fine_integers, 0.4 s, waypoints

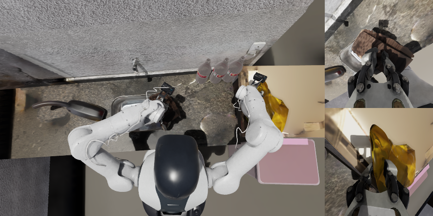R 481 -532 129, 26 -56 -79, -54 -76 36, 29. L 382 46 268, 33 -20 -92, -52 -85 0, 9. Camera 154 -5 1357, 18 6 -98, 2 -100 -6
48145,-53212,12913,24911,-6399,5671,2893,38222,4640,26797,28697,-8085,5711,918

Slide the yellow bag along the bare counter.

47466,-51667,12958,25242,-5709,5886,0,38212,7461,26831,29251,-7065,5574,0
